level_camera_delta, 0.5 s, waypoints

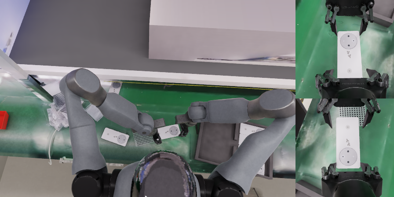R 183 1198 291, -20 98 -4, -20 0 98, 71. L 76 1199 269, 32 95 6, 20 0 -98, 93. Camera 1279, 0 92 38, 100 -1 0

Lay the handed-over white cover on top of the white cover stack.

R498500499500500500485 L500501501500500500501
